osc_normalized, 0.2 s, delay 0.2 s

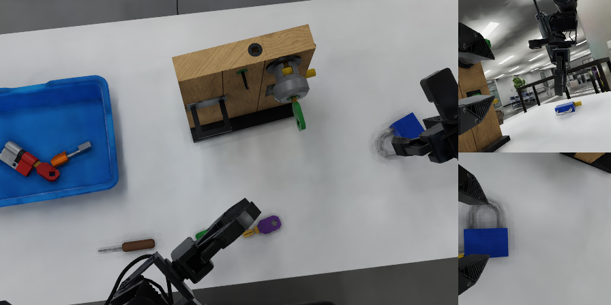R 473 -355 78, 32 12 -94, 37 -93 1, 66. L 352 -12 161, 58 -82 4, 28 15 -95, 48. Camera 233 38 1178, 22 -2 -98, -11 -99 0

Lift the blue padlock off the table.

[0.006, -0.030, -0.024, -0.006, 0.028, 0.009, -0.28, 0.000, 0.000, 0.000, 0.000, 0.000, 0.000, 0.05]
